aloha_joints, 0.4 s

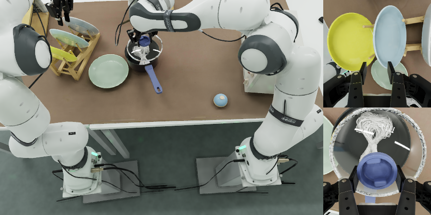R joints 27 27 24 -85 -12 111 33, 473 87 155, 0 1 -100, 34 -94 -1, 58. L joints 0 9 -9 -91 9 80 -69, 520 424 260, -34 15 -93, 83 -41 -37, 42. Camera -234 23 988, 41 0 -91, -4 -100 -2
[0.001, 0.153, -0.159, -1.581, 0.163, 1.404, -1.199, 0.48, 0.467, 0.473, 0.416, -1.492, -0.202, 1.943, 0.576, 0.66]

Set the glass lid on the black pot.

[0.019, 0.265, -0.127, -1.426, 0.169, 1.296, -1.267, 0.48, 0.500, 0.590, 0.409, -1.362, -0.240, 1.909, 0.591, 0.20]
